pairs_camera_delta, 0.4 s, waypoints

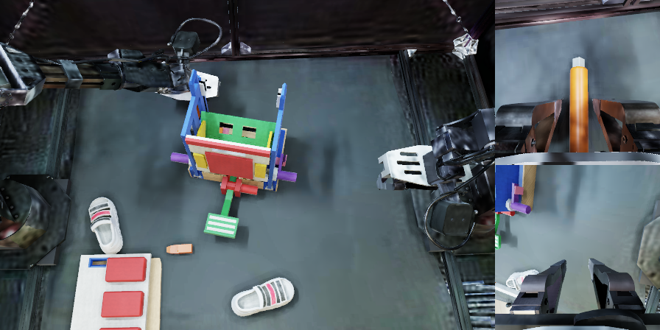R 257 31 693, -28 38 88, 96 5 29, 29. L -118 -177 968, 22 -7 97, 97 10 -22, 32. Camera 837, -1 -39 -92

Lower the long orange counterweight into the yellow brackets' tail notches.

R: position x=+0 y=+0 z=+0 rotation rx=-0.1 ry=+0.0 rz=+0.0 grip=+1 | L: position x=-1 y=+3 z=+4 grip=+1
